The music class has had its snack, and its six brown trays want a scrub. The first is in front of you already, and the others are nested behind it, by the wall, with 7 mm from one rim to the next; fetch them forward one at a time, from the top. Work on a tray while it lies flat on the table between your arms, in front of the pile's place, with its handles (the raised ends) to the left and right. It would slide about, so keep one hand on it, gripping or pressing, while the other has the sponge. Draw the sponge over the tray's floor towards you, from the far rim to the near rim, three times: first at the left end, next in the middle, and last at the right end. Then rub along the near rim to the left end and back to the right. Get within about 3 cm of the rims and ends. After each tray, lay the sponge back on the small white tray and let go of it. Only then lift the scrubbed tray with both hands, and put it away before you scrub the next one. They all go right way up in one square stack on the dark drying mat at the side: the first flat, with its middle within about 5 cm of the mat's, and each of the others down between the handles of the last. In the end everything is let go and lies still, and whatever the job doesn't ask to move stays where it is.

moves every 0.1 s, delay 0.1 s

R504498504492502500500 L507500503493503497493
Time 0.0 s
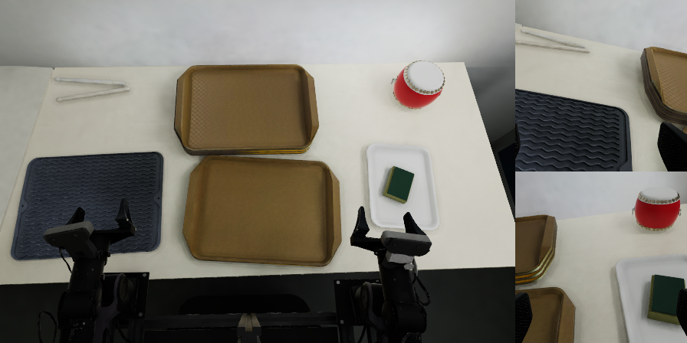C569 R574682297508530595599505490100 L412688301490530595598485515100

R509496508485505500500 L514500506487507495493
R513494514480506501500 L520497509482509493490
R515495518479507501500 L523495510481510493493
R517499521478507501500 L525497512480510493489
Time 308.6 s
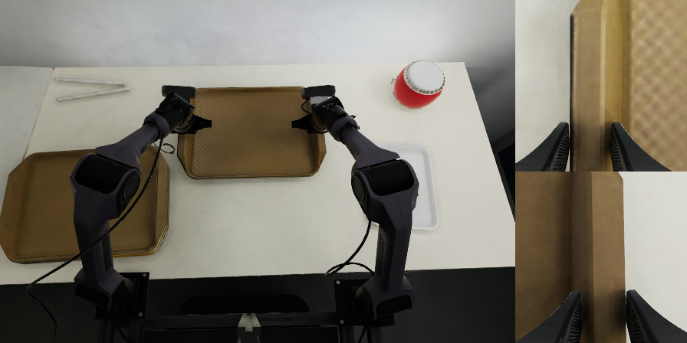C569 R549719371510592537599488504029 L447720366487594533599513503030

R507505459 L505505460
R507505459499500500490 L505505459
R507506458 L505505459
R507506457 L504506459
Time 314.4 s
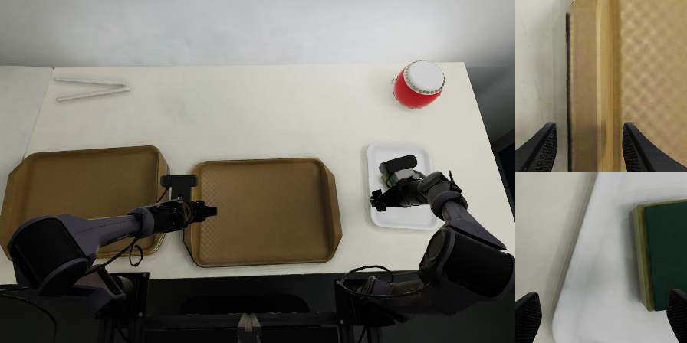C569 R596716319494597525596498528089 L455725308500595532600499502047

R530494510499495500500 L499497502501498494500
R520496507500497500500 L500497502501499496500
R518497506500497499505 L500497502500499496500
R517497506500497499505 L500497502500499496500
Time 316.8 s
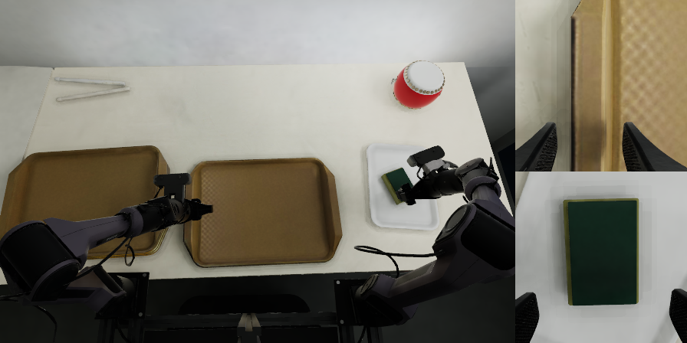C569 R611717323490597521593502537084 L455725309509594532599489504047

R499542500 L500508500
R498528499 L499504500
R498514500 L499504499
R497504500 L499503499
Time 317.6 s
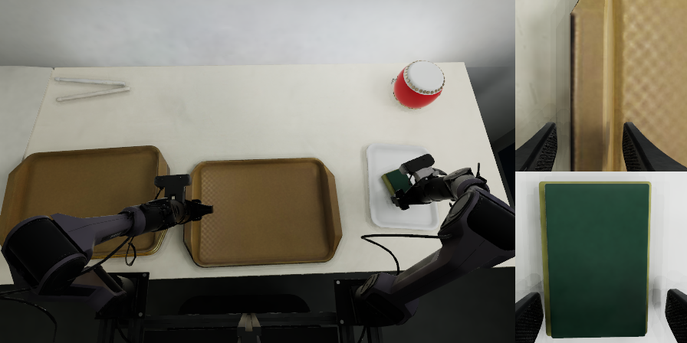C569 R611728323491597522593501537084 L455727309509594532599490504047

R498501499
R499500500500500501460 L501500500501500500460
R500500500500500500460 L500500500501500500460
R500500500500500500460 L500500500500499500469
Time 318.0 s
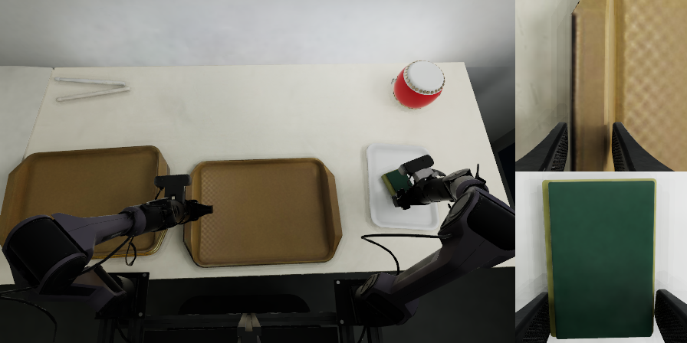C569 R611728323490597522593501537056 L455727309509594533599489504027

R500500500500500500460 L500500499500500500474
R500500500499500500460 L500500499500500500474
R500500500499500500460 L500500499500500500474
R499486500 L500501499
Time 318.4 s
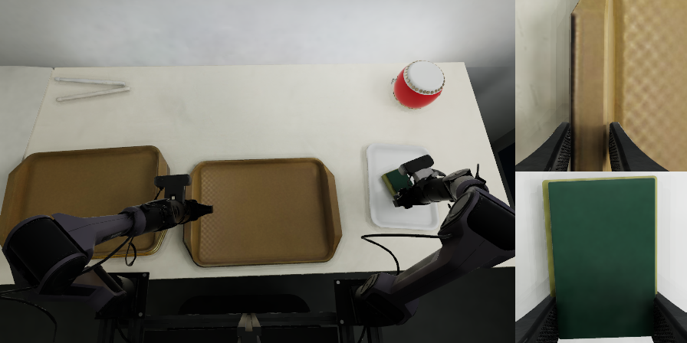C569 R611728323490597522593501536056 L455727309509594533599489504027

R499472500500499500490 L500503499
R485471502500494500490 L500503500
R472477503501490500490 L500503500
R462486504500488500490 L500502499
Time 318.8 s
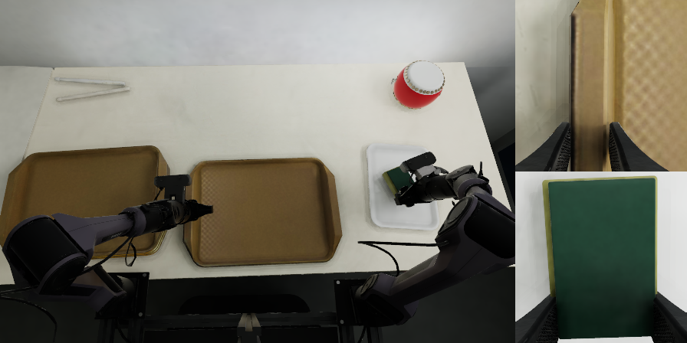C569 R607721324489597522592501540056 L455727309509594534599489504027

R457491501500487500490 L500503499
R456492500500488500490 L500503499
R456492500500488500490 L500502499
R458492501500489499490 L500502499
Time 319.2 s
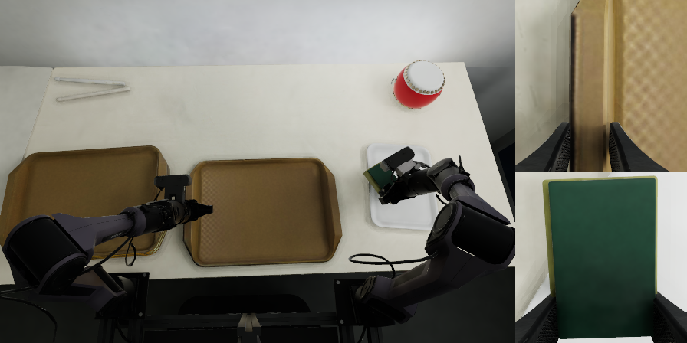C569 R592720325486597520585502553056 L455727310509594534599489504027

R458492502500489499490 L500503499
R458493502500489499490 L500502499
R459493502500489500490 L500502499
R459494501500489500490 L500502499
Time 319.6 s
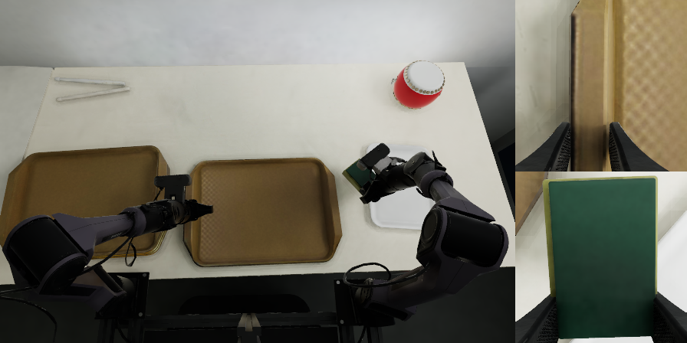C569 R578718326484597517577502564056 L455727310509594534599489504027

R459495501500488500490 L500502499
R458496500500488500490 L500502499
R458496501501488499490 L500502499
R458496503501489499490 L500502499
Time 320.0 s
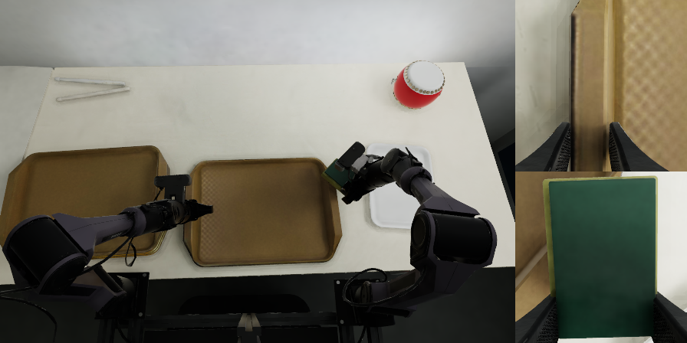C569 R564718326481597514568503574056 L455727310509594534599489504027

R459495505502489499490 L500502499
R459495506502489500490 L500502499
R459496506501489500490 L500502499
R458498506501489500490 L500502499
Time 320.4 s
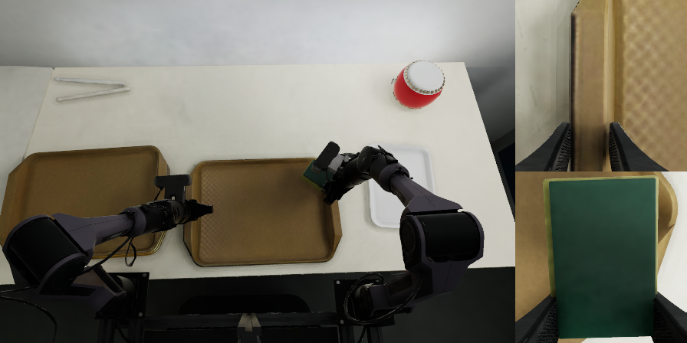C569 R550717327479597512557502582056 L455727310509594534599489504027

R458498505500489499490 L500502499
R458499504500488499490 L500502499
R458499504500488499490 L500502499
R458499503500488500490 L500502499
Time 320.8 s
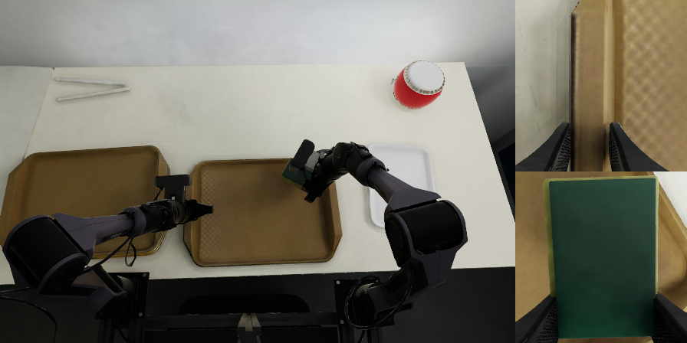C569 R535717329478597510546501589056 L455727310509594534599489504027

R458500503500489500490 L500502499
R458500503500489500490 L500502499
R458500503500489499490 L500502499
R458499503500488499490 L500502499
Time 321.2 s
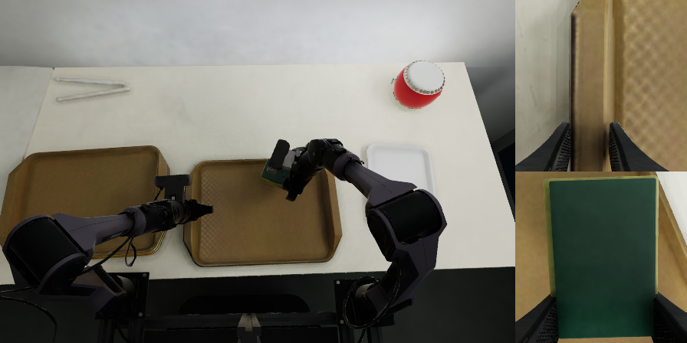C569 R521718331476597507534501594056 L455727310509594534599489504027

R458499503501488499490 L500502499
R459499503501488500490 L500502499
R459499503500489500490 L500502499
R458499503500489499490 L500502499
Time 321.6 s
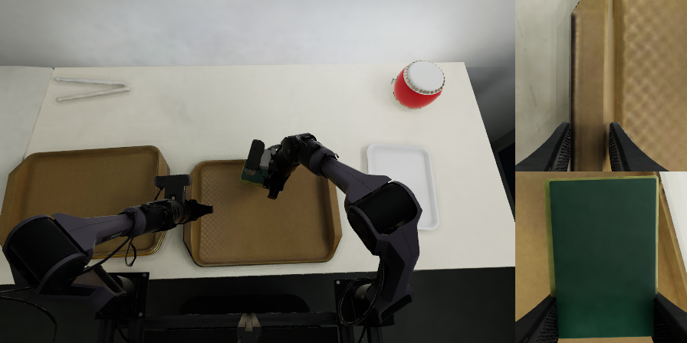C569 R507719332475597504522501598056 L455727310509594534599489504027

R458499502500488499490 L500502499
R458499502500488499490 L500502499
R459498502500488499490 L500502499
R473498501501492499490 L500502499
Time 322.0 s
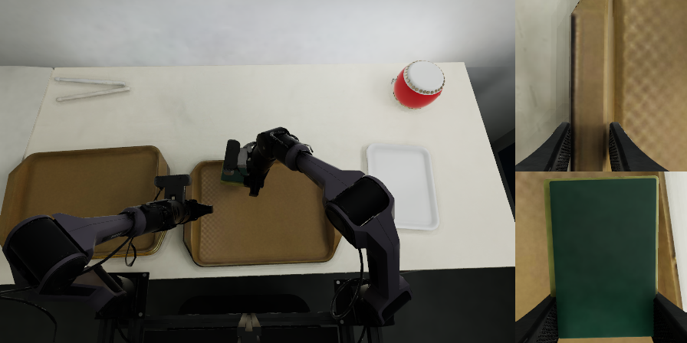C569 R493720333475597501509501600056 L455727310509594534599489504027

R477498501501492499490 L500502499
R477499502501492499490 L500502499
R477499502500492500490 L500502499
R483498500500494500490 L500502499
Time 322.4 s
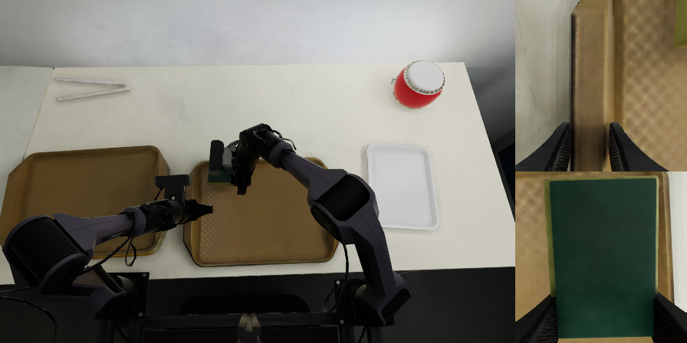C569 R485721334475597499501501600056 L455727310509594534599489504027

R490502501501495499490 L500502499
R494506502501497499490 L500502499
R495507502 L500502499
R496507502 L500502499
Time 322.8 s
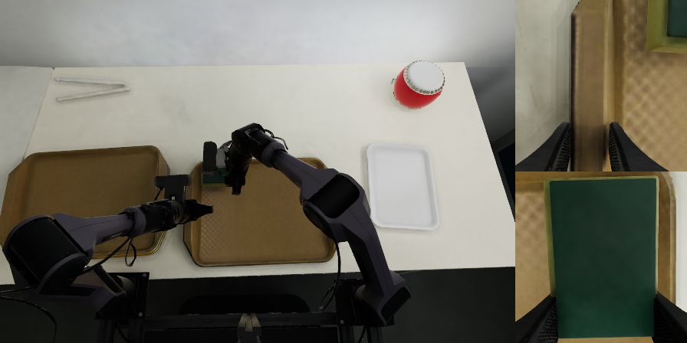C569 R482723334476597497498502600056 L455727310509594534599489504027

R496505502501497500490 L500502499
R495504503502497501490 L500502499
R495504504502498501490 L500502499
R494503505502498501490 L500502499
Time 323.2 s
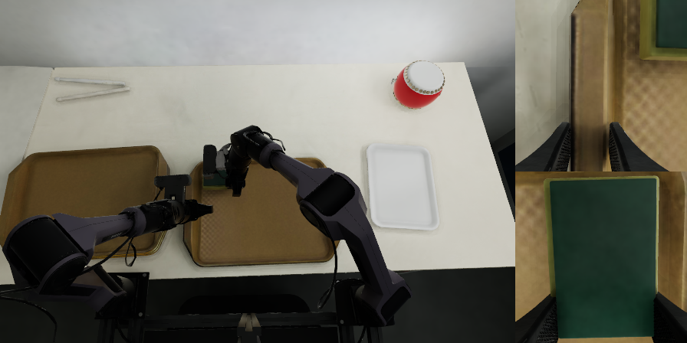C569 R482726334477597496497503600056 L455727310509594534599489504027

R495500504 L500502499
R495497503 L500502499
R495495503 L500502499
R495495503 L500502499
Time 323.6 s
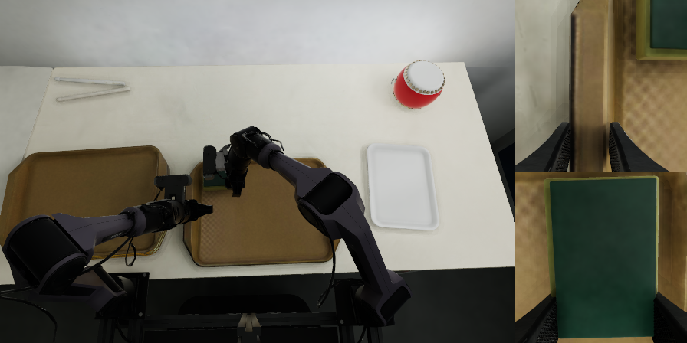C569 R482728334478597496496503600056 L455727310509594534599489504027

R495495503 L500502499
R496496503 L500502499
R497496502 L500502499
R498497502 L500502499
R499498501 L500502499
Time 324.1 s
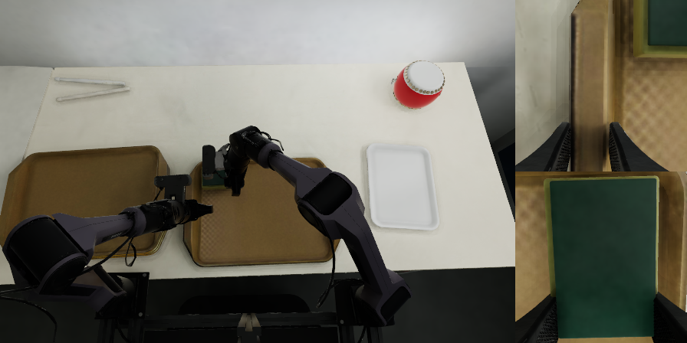C569 R481727334477597497495502600056 L455727310509594534599489504027

R499498501 L500502499
L500502499
L500502499
L500502499
L500502499
R500509502 L500502499
R500519503 L500502499
R502518488 L500502499
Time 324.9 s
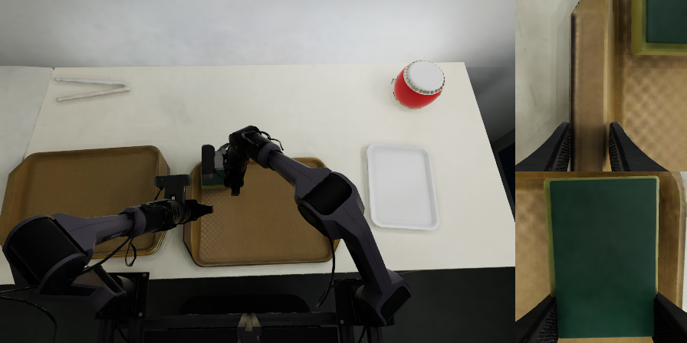C569 R481728335476597498495501600056 L455727310509594534599489504027

R504514471 L500502499
R504508461 L500502499
R504505453 L500502499
R506506449497502499490 L500502499
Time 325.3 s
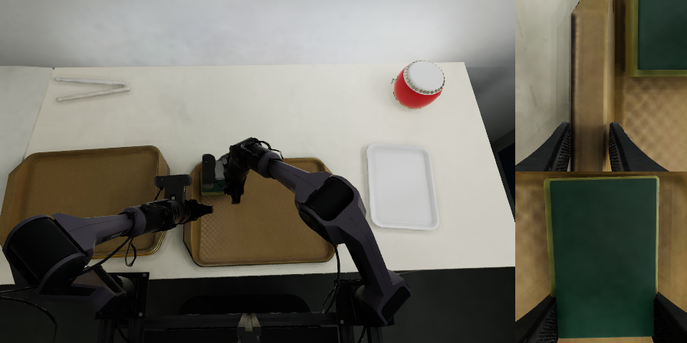C569 R481730327476597500493498600056 L455727310509594534599489504027

R507507452497502499490 L500502499
R507507453497502499490 L500502499
R507506452497502499490 L500502499
R508506453496502498490 L499502499
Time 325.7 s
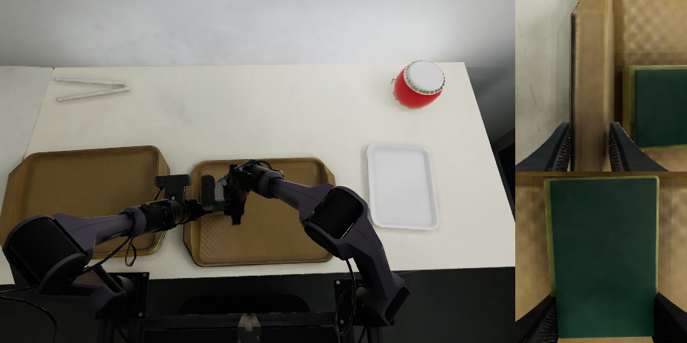C569 R481730313475597500493498600056 L455727310509594534599489504027

R508507452496502498490 L500502499
R508506452497502498490 L500502499
R509506453497502498490 L500502499
R509507452497502498490 L500502499
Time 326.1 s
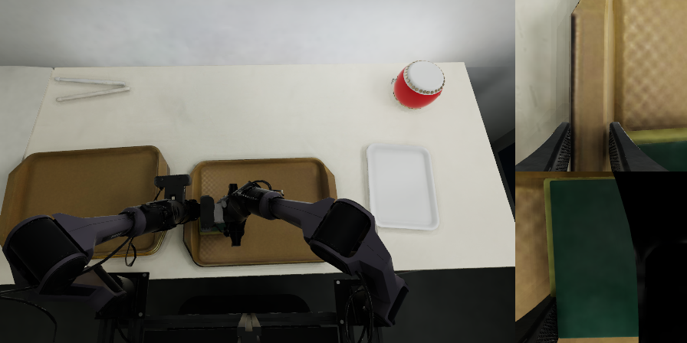C569 R481730299475597500493499600056 L455727310509594534599489504027

R510507452497502498490 L500502499
R510507454497502498490 L500502499
R510501468497502498490 L500502499
R510495483497502498490 L500502499
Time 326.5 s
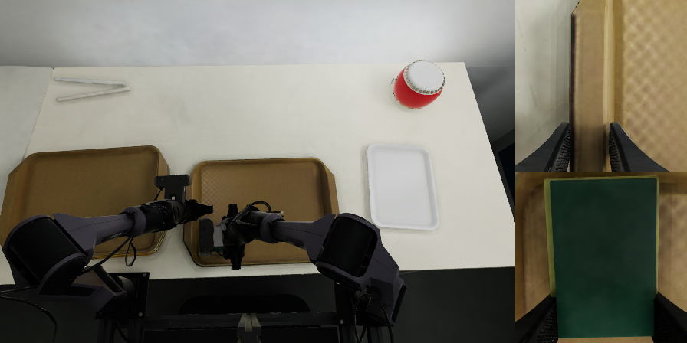C569 R482730286475597499493499600056 L455727310509594534599489504027

R515493505498502497490 L500502499
R521493521498501497490 L500502499
R524494529498501498490 L500502499
R524495534 L500502499
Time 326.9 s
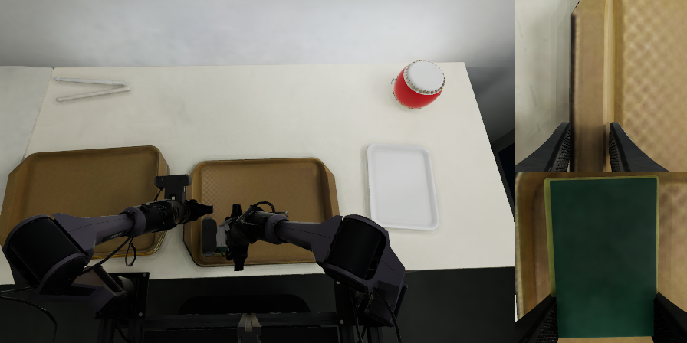C569 R486728290476597499494500600056 L455727310509594534599489504027

R523496535 L500502499
R521497532 L500502499
R520497533 L500502499
R521499534 L500502499
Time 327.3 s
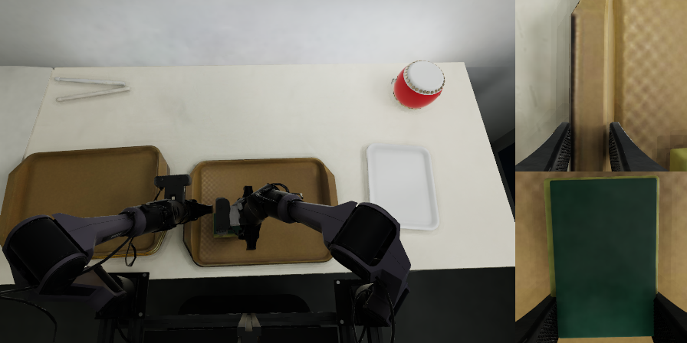C569 R493726302475597499494499600056 L455727310509594534599489504027

R520501532499501499490 L500502499
R521504532 L500502499
R522505533498501498490 L500502499
R522506531497500498490 L500502499
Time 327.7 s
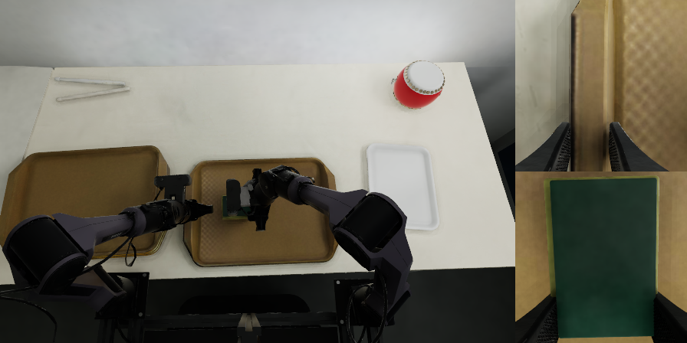C569 R499725315475597501495498600056 L455727310509594534599489504027

R522506532497500498490 L500502499
R523507532497500498490 L500502499
R522508531497500499490 L500502499
R523509531 L500502499
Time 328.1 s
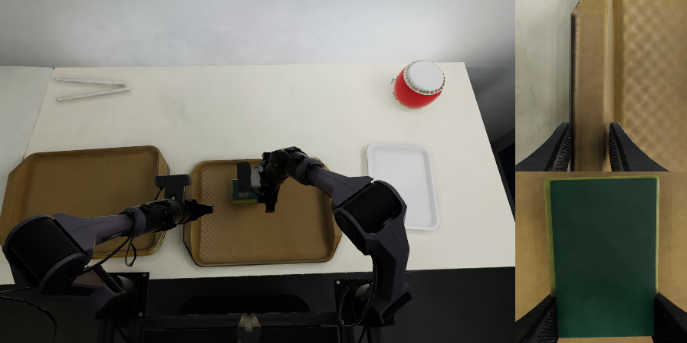C569 R505726327475597501495498600056 L455727310509594534599489504027

R523509532 L500502499
R521509530497500499490 L500502499
R515512517497500499490 L500502499
R509516505497500499490 L500502499
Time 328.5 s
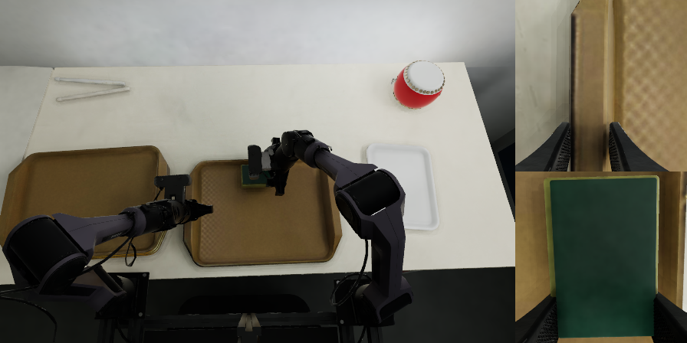C569 R511728338475597501496498600056 L455727310509594534599489504027

R507514483497500499490 L500502499
R506509467 L500502499
R505506458 L500502499
R505506451496500499490 L500502499
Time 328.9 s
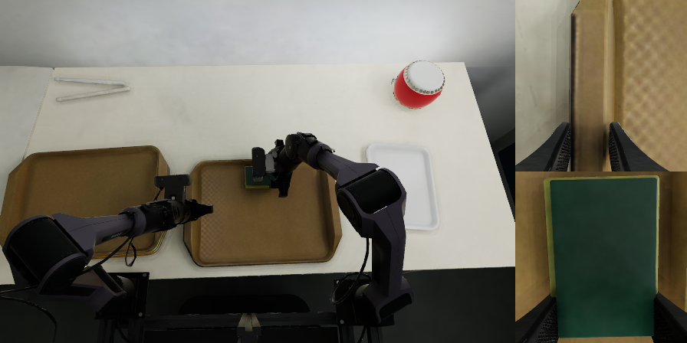C569 R513730333475597502496497600056 L455727310509594534599489504027

R506507448496500499490 L500502499
R506507449496500499490 L500502499
R507507449496500499490 L500502499
R507507448496500499490 L500502499
